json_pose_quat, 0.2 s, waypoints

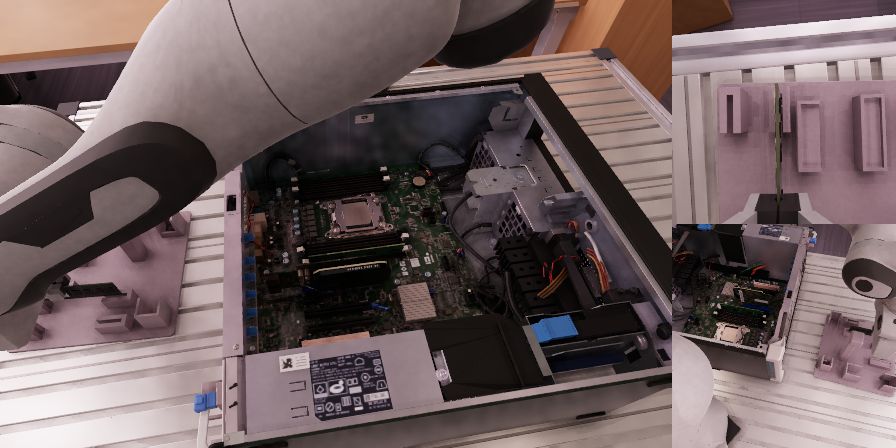R 475 -201 40, 2 -1 -100, -91 -41 -2, 2. Camera 595 219 510, -55 -20 -81, -32 95 -1
{"arm": {"position": [0.475, -0.201, 0.040], "rotation": [0.002, -0.838, 0.545, -0.011], "gripper": 0.002}}

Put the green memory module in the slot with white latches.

{"arm": {"position": [0.475, -0.201, 0.084], "rotation": [0.000, -0.840, 0.543, -0.002], "gripper": 0.000}}
